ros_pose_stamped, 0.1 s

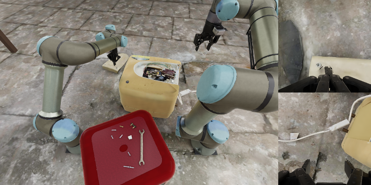R 451 -377 399, -1 0 -100, -17 99 0, 70. L 679 241 88, -20 2 -98, 36 93 -6, 0. Camera -271 1 888, 61 1 -79, 1 -100 -1
right_pose: {position: {x: 0.4507, y: -0.3770, z: 0.3992}, orientation: {x: 0.084, y: -0.996, z: -0.001, w: 0.004}}
right_gripper: {position: 0.0703}
left_pose: {position: {x: 0.6790, y: 0.2414, z: 0.0882}, orientation: {x: -0.187, y: -0.977, z: 0.009, w: 0.102}}
left_gripper: {position: 0.0001}

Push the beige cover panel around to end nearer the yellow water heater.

right_pose: {position: {x: 0.4506, y: -0.3767, z: 0.3992}, orientation: {x: 0.083, y: -0.997, z: -0.001, w: 0.004}}
right_gripper: {position: 0.0702}
left_pose: {position: {x: 0.7563, y: 0.1912, z: 0.0812}, orientation: {x: -0.137, y: -0.989, z: 0.021, w: 0.044}}
left_gripper: {position: 0.0000}
